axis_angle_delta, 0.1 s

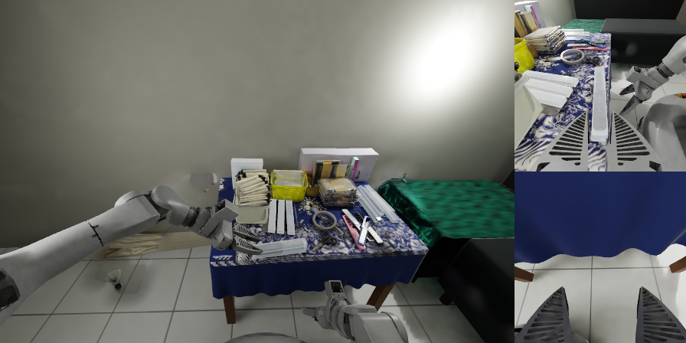R 417 -217 -217, 49 2 -87, 0 -100 -3, 119. L 494 18 58, 11 -76 -65, -99 -14 -1, 38. Base. Camera 41 26 633, 85 -1 -53, -2 -100 0

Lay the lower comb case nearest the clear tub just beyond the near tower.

right position: 0.0 0.0 0.0
left position: 0.1 0.1 1.3; rotation: -0.03 0.29 0.96 0.8; gripper: 4.0
base: 0.0 0.0 0.0
